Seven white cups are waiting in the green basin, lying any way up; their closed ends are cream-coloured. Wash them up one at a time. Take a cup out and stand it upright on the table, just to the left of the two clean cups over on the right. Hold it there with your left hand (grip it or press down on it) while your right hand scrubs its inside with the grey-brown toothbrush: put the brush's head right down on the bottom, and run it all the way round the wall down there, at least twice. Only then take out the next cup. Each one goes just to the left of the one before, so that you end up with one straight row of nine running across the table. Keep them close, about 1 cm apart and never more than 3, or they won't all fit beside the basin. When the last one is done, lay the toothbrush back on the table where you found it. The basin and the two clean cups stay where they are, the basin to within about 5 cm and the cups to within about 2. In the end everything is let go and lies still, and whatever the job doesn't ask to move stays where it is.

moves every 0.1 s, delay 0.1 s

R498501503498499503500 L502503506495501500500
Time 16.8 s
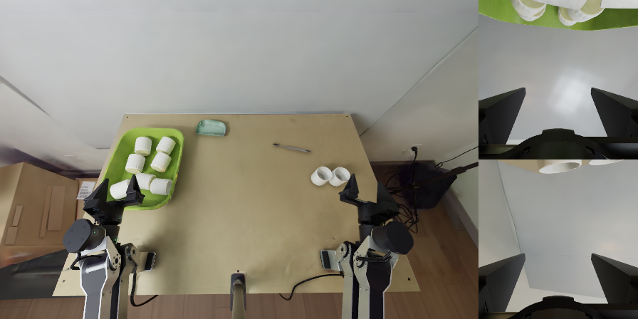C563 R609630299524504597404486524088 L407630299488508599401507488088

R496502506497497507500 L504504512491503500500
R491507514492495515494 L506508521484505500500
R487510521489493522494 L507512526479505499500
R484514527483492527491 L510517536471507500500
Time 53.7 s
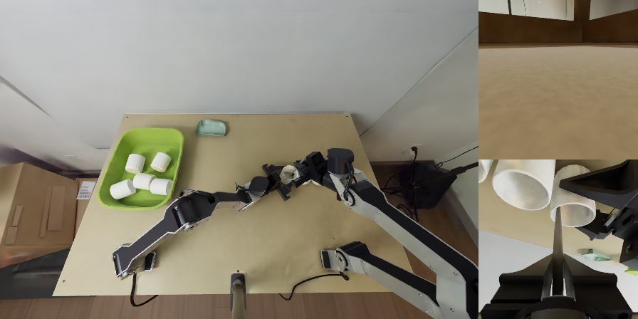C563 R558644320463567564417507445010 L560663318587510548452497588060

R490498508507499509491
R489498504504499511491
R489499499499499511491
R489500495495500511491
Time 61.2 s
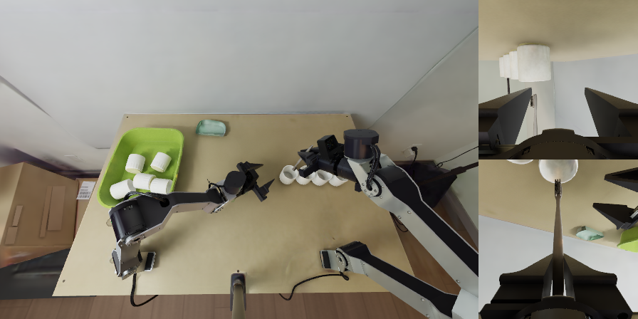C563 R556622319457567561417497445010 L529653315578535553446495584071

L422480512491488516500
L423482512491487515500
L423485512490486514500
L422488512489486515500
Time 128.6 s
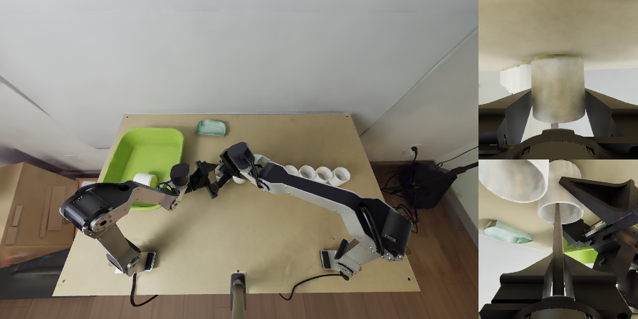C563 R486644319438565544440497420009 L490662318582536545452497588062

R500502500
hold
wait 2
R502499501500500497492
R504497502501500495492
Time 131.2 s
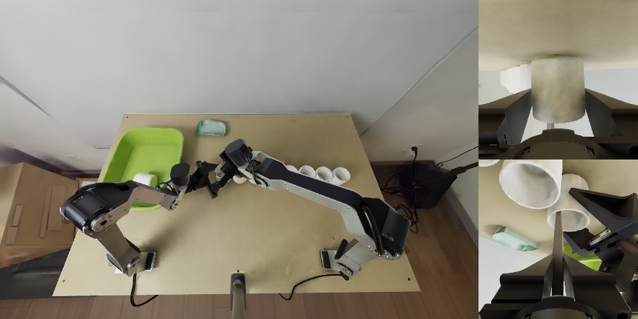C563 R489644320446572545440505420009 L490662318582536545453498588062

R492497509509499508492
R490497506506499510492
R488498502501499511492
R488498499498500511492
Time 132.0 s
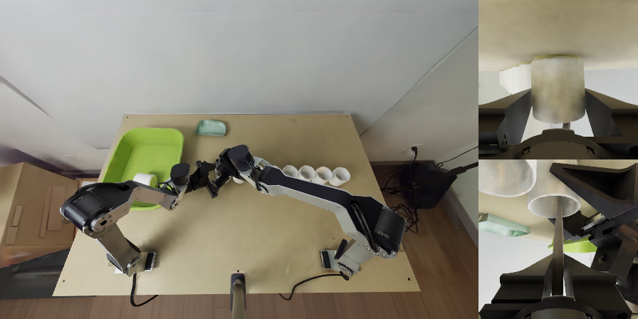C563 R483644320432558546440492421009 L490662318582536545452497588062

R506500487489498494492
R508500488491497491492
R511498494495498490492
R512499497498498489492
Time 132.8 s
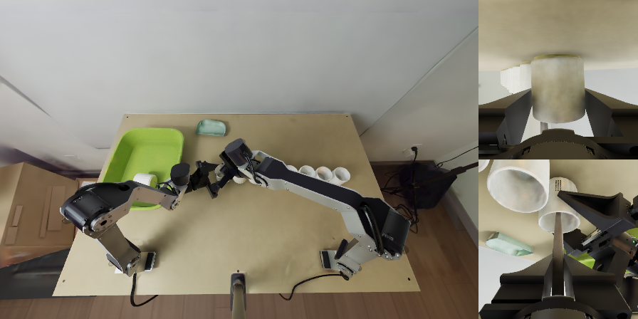C563 R489645317446574539440498420009 L490662318582536545453498588062

R498496512512499502492
R494497511512499505492
R491497509509499508492
R490497507506499510492
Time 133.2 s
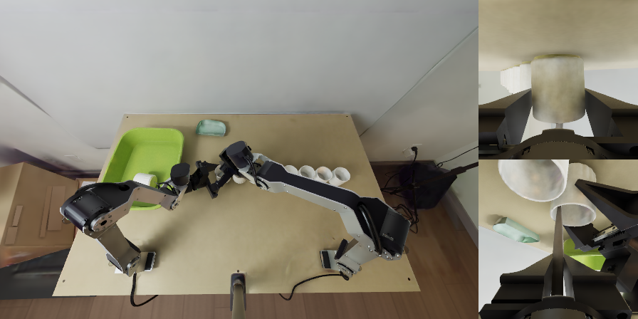C563 R488644322443566549440507420009 L490662318582536545453498588062

R489498502501499511492
R489498499498500512492
R491498495494500509492
R492499491491499507492
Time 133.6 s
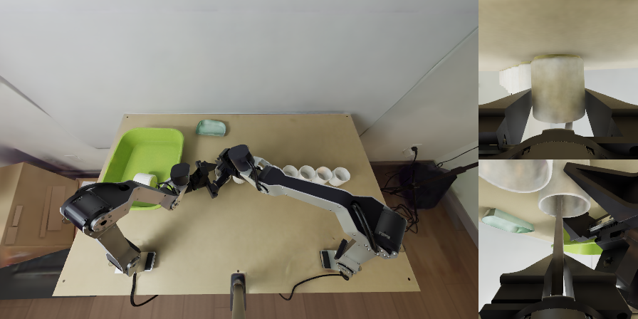C563 R483644322434557549440499420009 L490662318582536546452497588062

R497499488490499503492
R501499487489499499492
R506500487489498494492
R508500488491498491492
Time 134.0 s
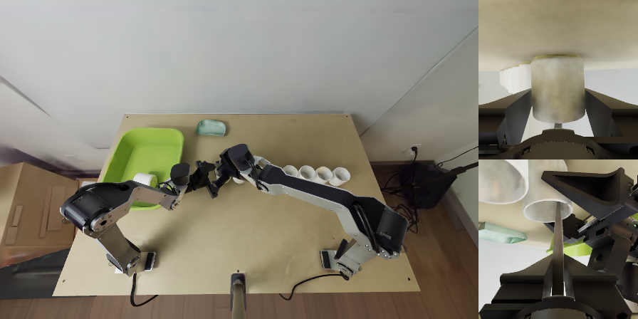C563 R483644318433562541440487421009 L490662318582536545452497588062

R509495498499499491492
R509491505506499492492
R505482508508500496492
R501475507507500500492
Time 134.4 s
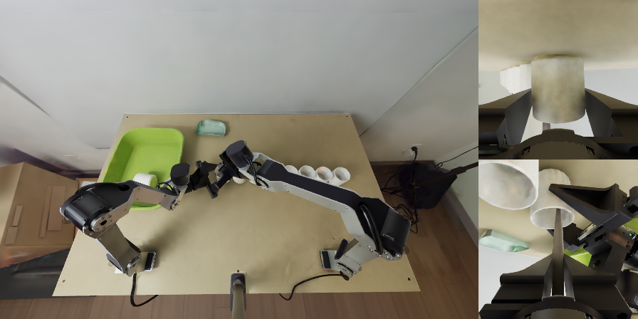C563 R487644317440570539440492421009 L490662318582536545453498588062

R497460506506500502492
R497450505505500502492
R497450503504499503492
R498455502503499503492
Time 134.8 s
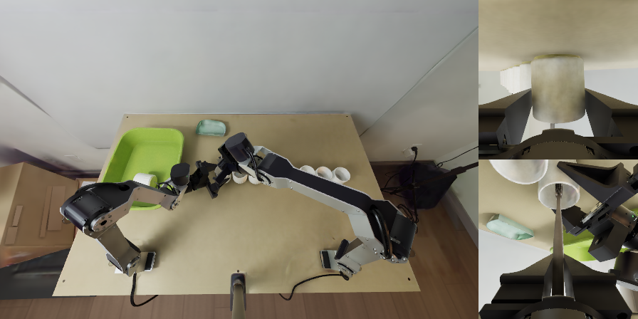C563 R487633319440568542439496421009 L490662318582536545453498588062

R499469501 L500498500500500500514
R499478501 L500496500500500500511
R499487500 L500498500500500500509
R500491500 L500498501
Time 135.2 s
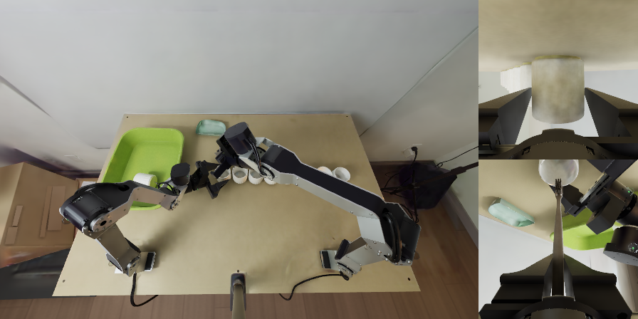C563 R486624319439567543440496420009 L490662318582536545453498588071

R500494499
R500494499
R500494500
R500494500
R500495500
R500497500
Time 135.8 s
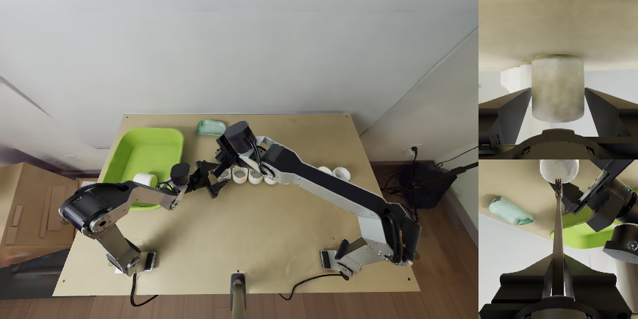C563 R486623319439566543440497420009 L490662318582536545453498588071

hold
hold
hold
L496495497
L492489495500499500500
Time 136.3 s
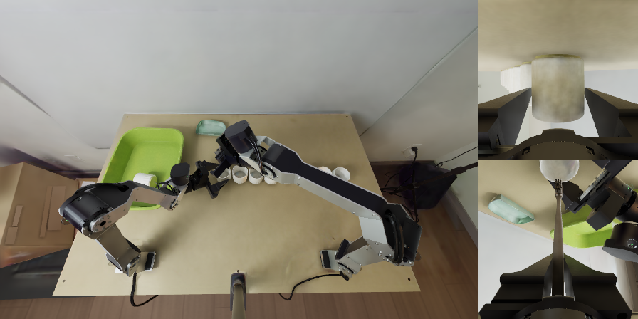C563 R486623319439566543440497420009 L490662318582536545453498588071

L483478491499496500500
L474469489498494500500
L467465491491490500500
L464465495485487500500
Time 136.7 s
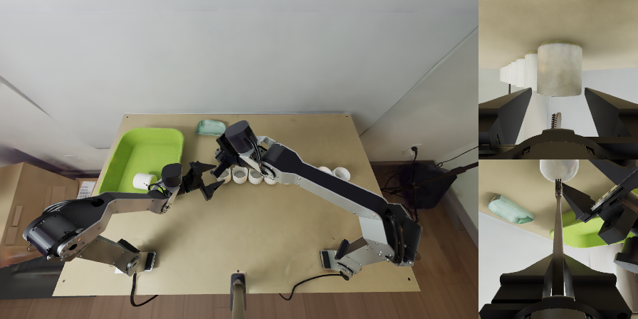C563 R486623319439566543440497420009 L483656314579540546448503586071

L462466499482485500500
L462468501480483500500
L462470503478480499500
L460475502476479499500
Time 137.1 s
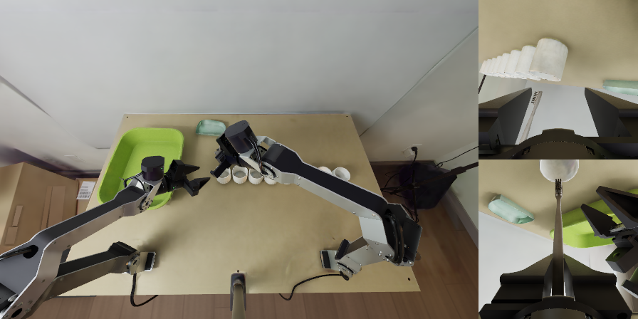C563 R486623319439566543440497420009 L469648312568557546432527568071

L460481502475478499500
L461485503475477498500
L461490503475476498500
L461493502475476499500
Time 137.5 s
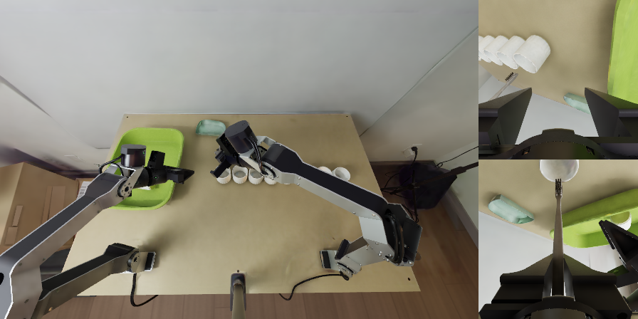C563 R486623319439566543440497420009 L454643311556572541417548530071

L461496501475475498500
L462498502474475498500
L462500502474475497500
L462500502474474497500
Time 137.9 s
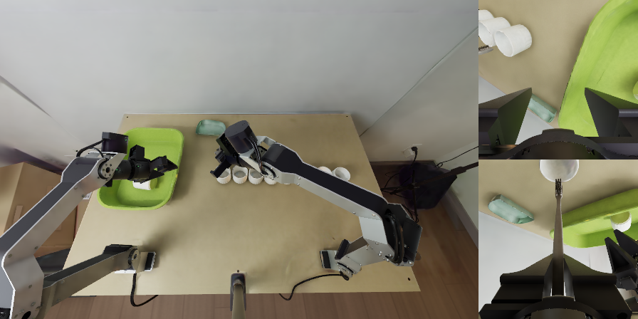C563 R486623319439566543440497420009 L439641311547583531417553483071

L462502501474474496500
L462503501475474496500
L462504501475474496500
L462505500474474496500
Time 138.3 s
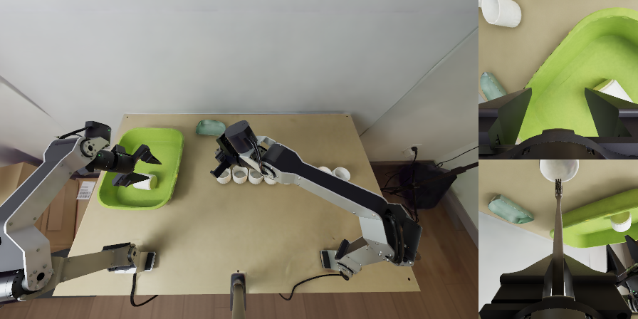C563 R486623319439566543440497420009 L425641310543589517434544439071

L462507501474474495500
L461510501475474494500
L462514501477476494500
L464518500478478495500
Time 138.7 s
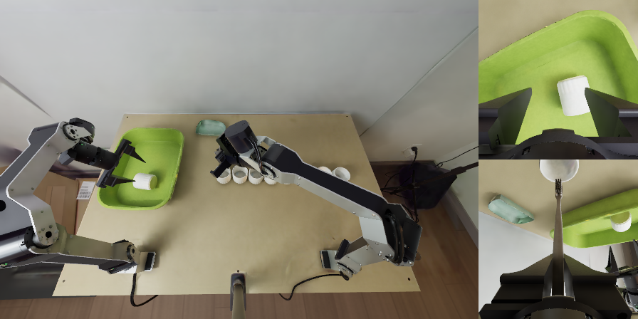C563 R486623319439566543440497420009 L411642310546589504465522409071

L471525500484483496500
L477530500489488497500
L485526499493492498500
L490519499495495498500
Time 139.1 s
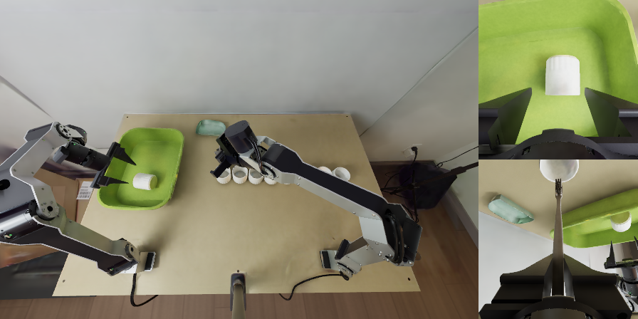C563 R486623319439566543440497420009 L401650310550586498486506401071

L495511498497498499500
L498506499
L499502499
L499502499
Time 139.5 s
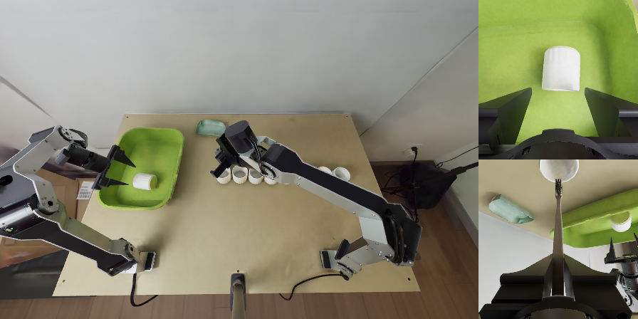C563 R486623319439566543440497420009 L399653310551586497489503401071

L499502499
L499502499
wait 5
L501508500
L503516500
L509527497499503500500
L515533496499505500500
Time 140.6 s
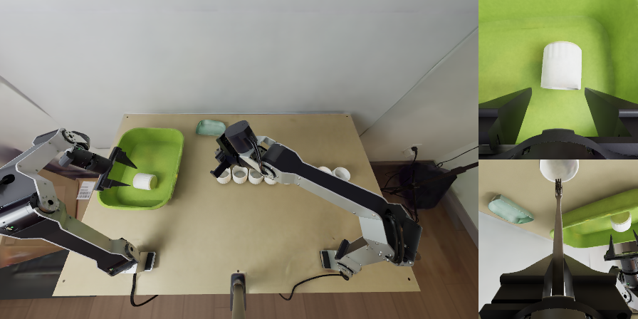C563 R486623319439566543440497420009 L399657310551586498489504401071

L516528496499505499500
L513520496499504499500
L507510498499502499460
L504503500500501500460
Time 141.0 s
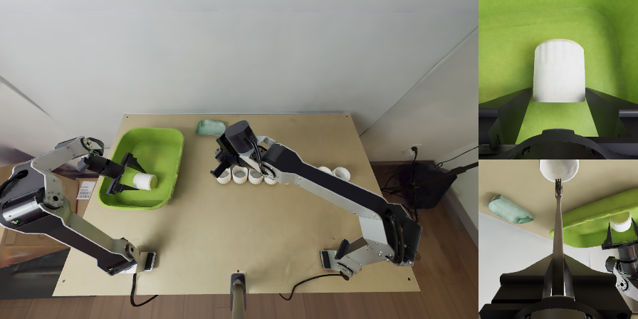C563 R486623319439566543440497420009 L403667309551586494484503401066

L502500501500501500460
L502500501500501500460
L501500501500501500460
L501494500
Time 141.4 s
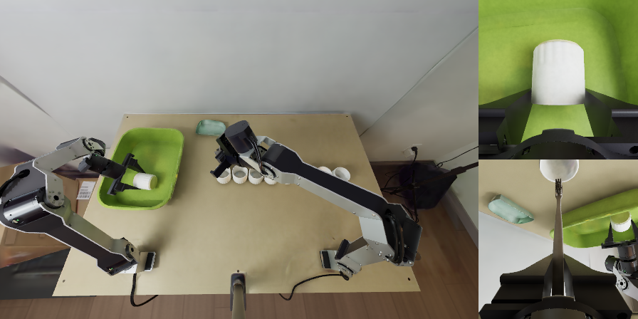C563 R486623319439566543440497420009 L404667309551586494484502401061

L501488500
L503471500
L504456502501501500490
L507450505503503500490
L509453505503504501490
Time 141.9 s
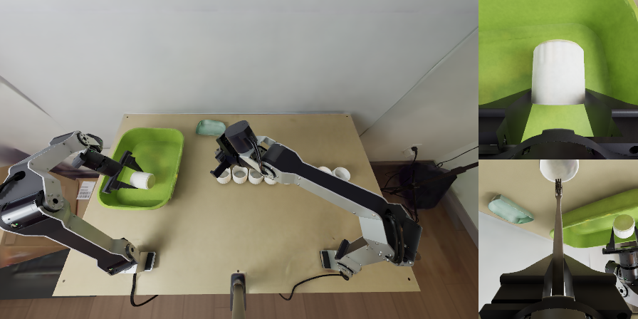C563 R486623319439566543440497420009 L405658308551585490482499402061

L508466504502503500490
L506476503502502500490
L503487502
L502493501
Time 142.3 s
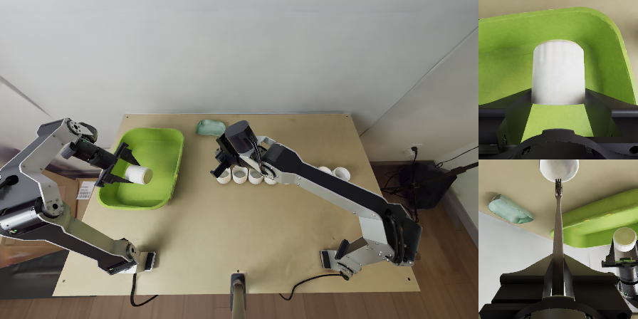C563 R486623319439566543440497420009 L408648309550586489479500402061

L501495501
L501496501
L501496501
L501496500
L501496500
L501497501
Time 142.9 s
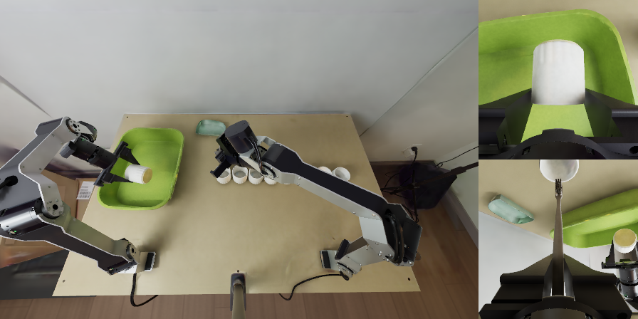C563 R486623319439566543440497420009 L408647309550586489478501402061

hold
hold
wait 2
L502495500502503499490
L504490500503505499490
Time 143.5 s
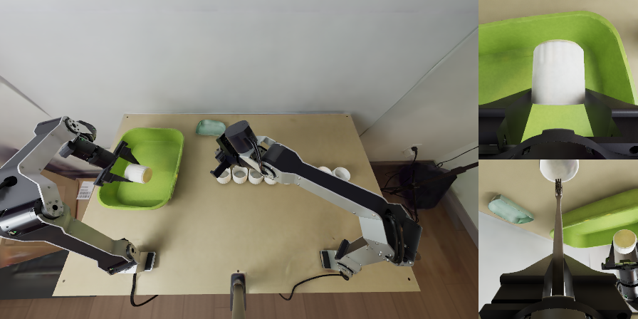C563 R486623319439566543440497420009 L408646309551586490478501402061

L508485501507510498490
L511483502510513497490
L517486503514520494490
L521490504517526493490
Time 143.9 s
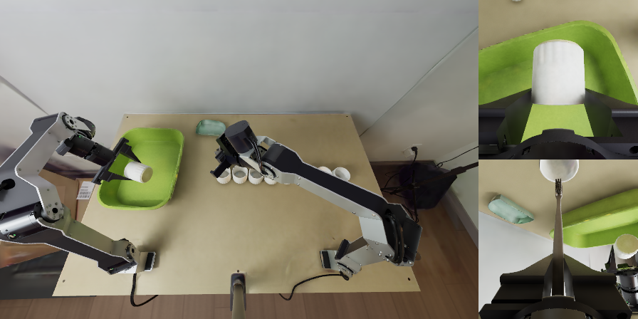C563 R486623319439566543440497420009 L412641310553584491464513408061

L524495503519528493490
L525496503519528492490
L525498503520528492490
L525500503520527492490
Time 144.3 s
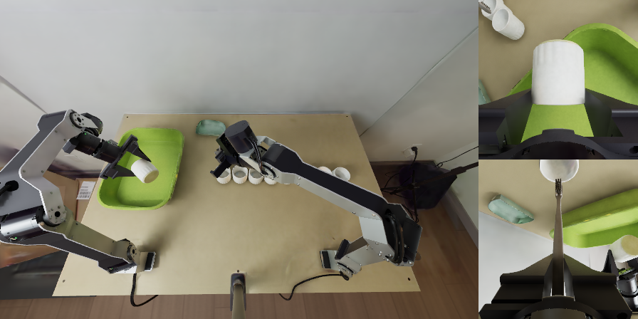C563 R486623319439566543440497420009 L421638312559581492435541436061

L525500502520527492490
L525500502520527492490
L525500503521527492490
L525501503521527492490
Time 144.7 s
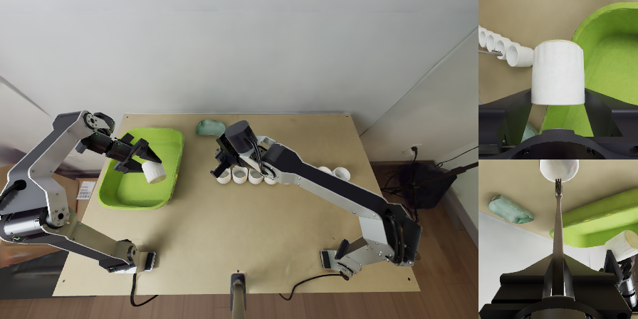C563 R486623319439566543440497420009 L430637313564576491424562479061

L525502502521526492490
L526503502521526492490
L525503502522525491490
L525503503522525491490
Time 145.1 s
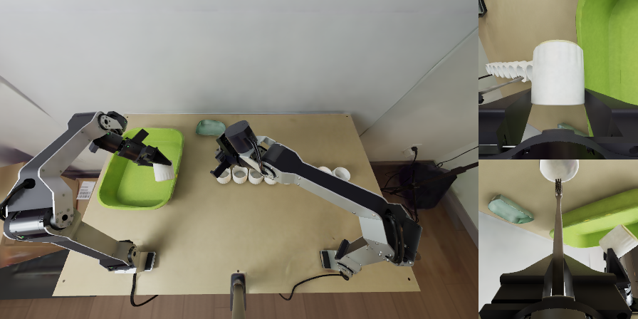C563 R486623319439566543440497420009 L440636314569571490433569529061

L525504503522525491490
L526505503522525490490
L526506503522524490490
L525507503522523490490
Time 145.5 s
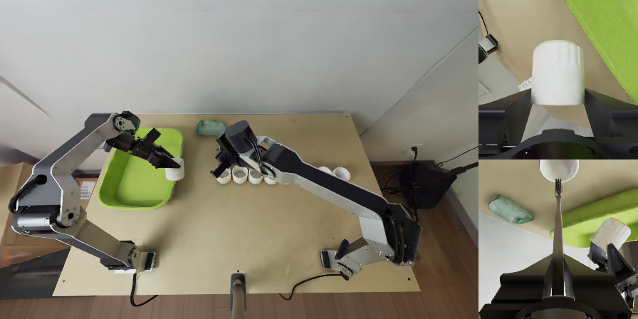C563 R486623319439566543440497420009 L450636315574566487460559570061

L525508503523523489490
L526509503523523489490
L526512502524522489490
L527514502524522489490
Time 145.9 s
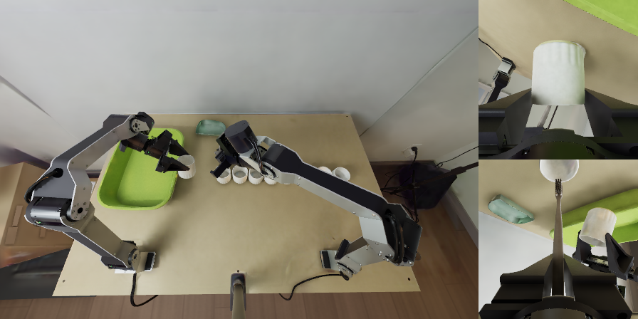C563 R486623319439566543440497420009 L461638317579559484495533594061

L524520501520519490490
L522525501517517490490
L515536499511512493490
L511544497505507497490
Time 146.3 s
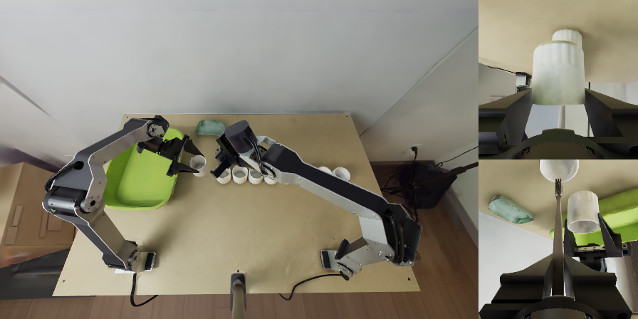C563 R486623319439566543440497420009 L470644318582553480523502597061

L507541496502504499490
L505534496501503499490
L503525497
L502519498
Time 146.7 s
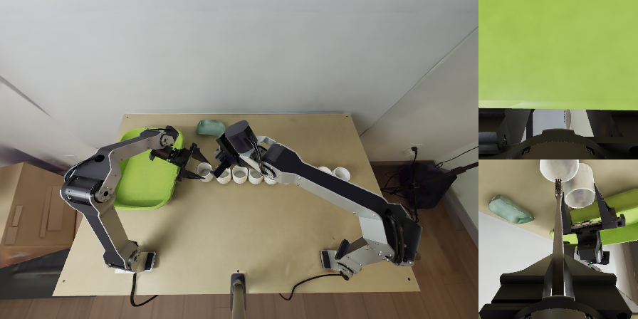C563 R486623319439566543440497420009 L472657317582552477528499596061

R492500499 L501511499
R484501499500498500492 L500506499
R467505499500496499492 L500504500
R455512500499495499492 L500503500
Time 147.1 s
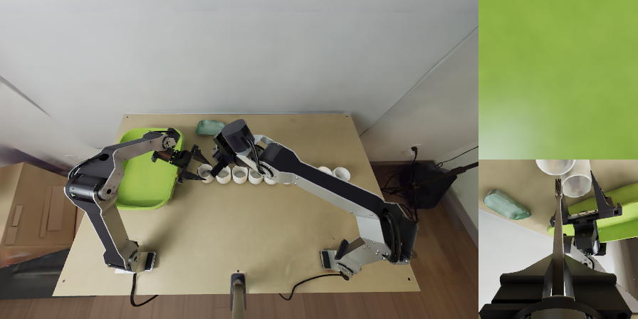C563 R482621319437565543442497419009 L473659317582552477528498596061

R459522500499496499492 L500503500
R471531501499497498492 L500503500
R487542501 L500503500
R495548501 L500503499
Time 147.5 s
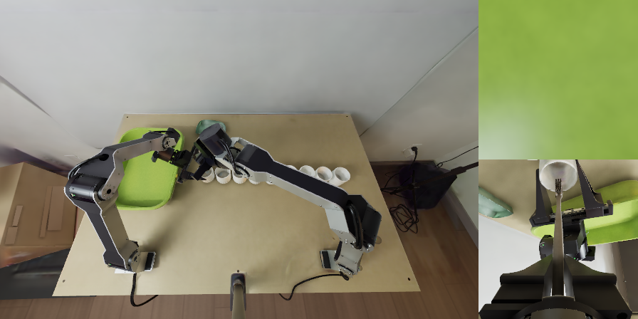C563 R469627319435565539446497416009 L473659317582552477528497596061

R501547500 L500502499
R503544499 L500502499
R502531499 L499502499
R502522499
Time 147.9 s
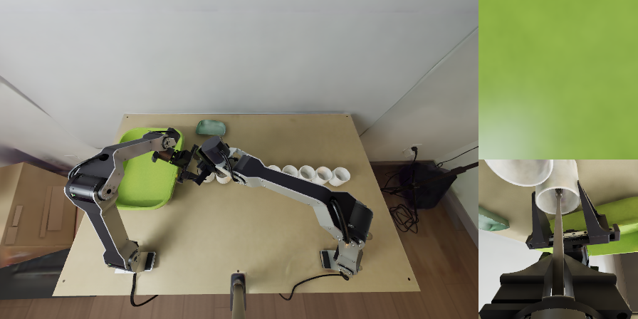C563 R468640319435565539446497416009 L473659317583551477528497596061

R501512500
R501507500
R501504500
R501504500
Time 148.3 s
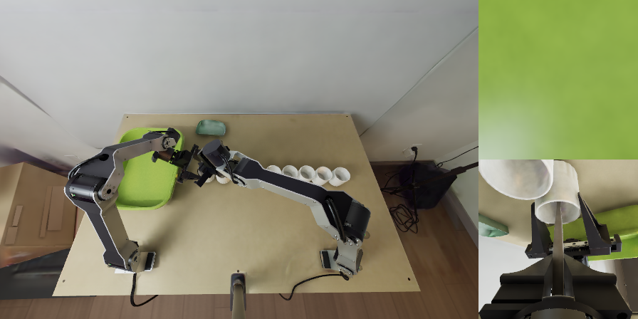C563 R468644319435565539446497416009 L473659317583551477528497596061

R501504500
R501504500
R501503500
R500502500
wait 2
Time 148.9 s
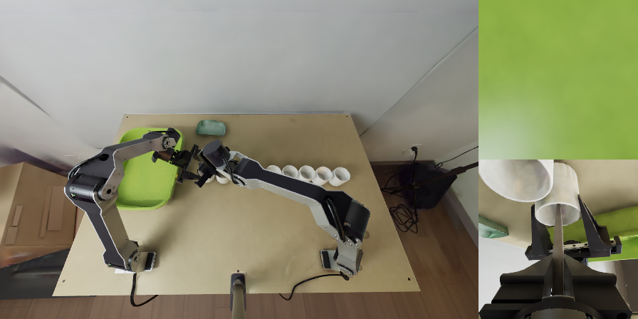C563 R468644319435566539446497416009 L473659317583551477528497596061

hold
R503499503501501498492
R505497506501501495492
R506498510506501494492
R504499514511500495492
R497499511509499503492
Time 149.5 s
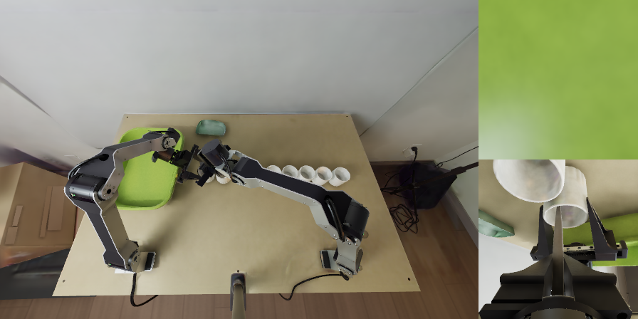C563 R470644321439567543446505416009 L473659317583551477528497596061

R491498506505499509492
R490500501500500511492
R490499498496500511492
R491499494493500509492
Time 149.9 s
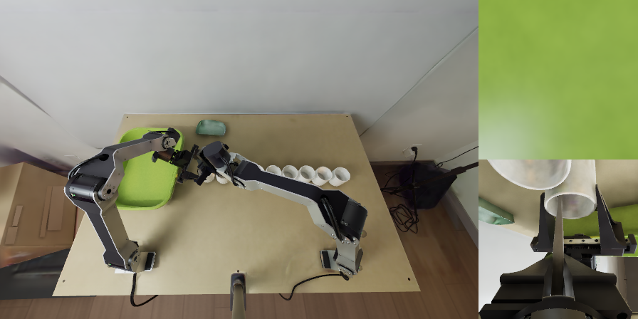C563 R466643323431557545446501416009 L473659317583551477528497596061

R494500490490500506492
R498500488489499502492
R501500486488498498492
R506500488490498494492
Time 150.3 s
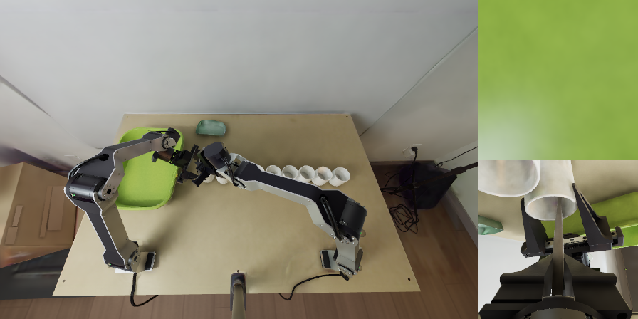C563 R465644319429559539446489417009 L473659317583551477528497596061

R510500489491498491492
R512500494495499489492
R513500497498499488492
R511499503504499490492
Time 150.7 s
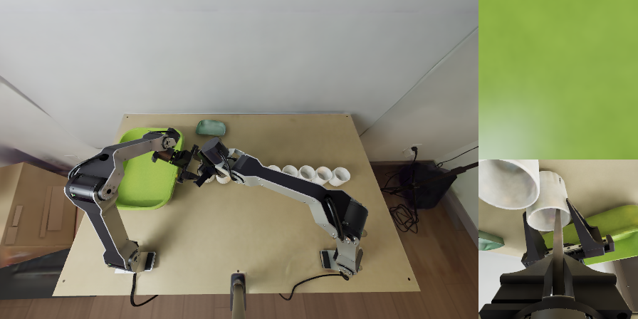C563 R469645317437571532445488417009 L473659317583551477528497596061

R510500507507499491492
R506499510510500494492
R503499512511500497492
R497498512511499502492
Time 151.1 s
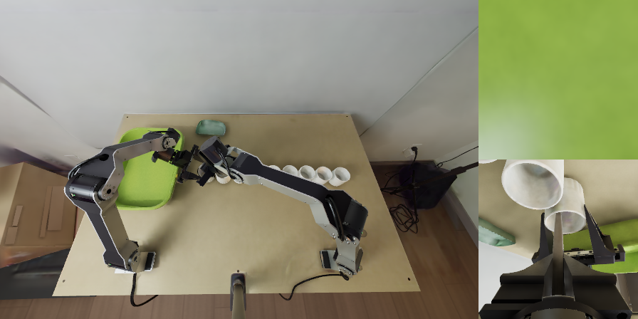C563 R472644320444573539445502416009 L473659317583551477528497596061

R494498511510499506492
R491498508507499509492
R490498505505499511492
R489497501501500512492
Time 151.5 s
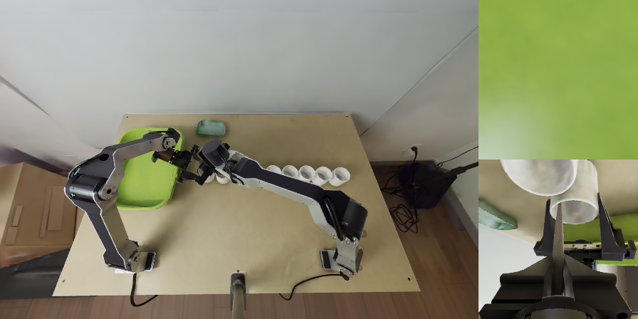C563 R468643323437563545447507416009 L473659317583551477528497596061

R490498498497500512492
R491498493493500509492
R493499490490500506492
R498500488489499501492
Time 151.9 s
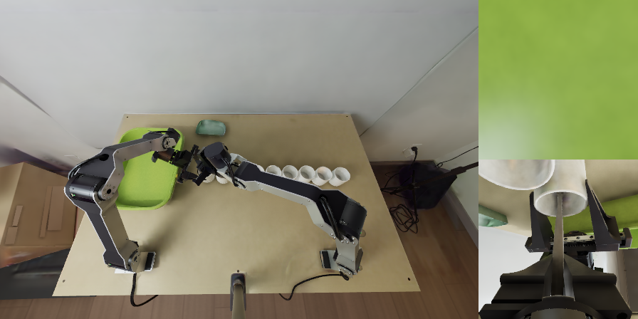C563 R465644322430557543445495416009 L473659317583551477528497596061

R502501487488499498492
R506500488490498494492
R509500489491498491492
R512500494495498489492
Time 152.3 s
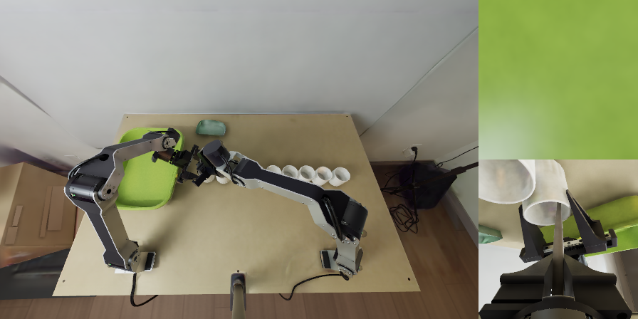C563 R466645318432565534445486417009 L473659317583551477528497596061

R513500498499498488492
R512499503504499489492
R510500507507500491492
R506499510509500495492
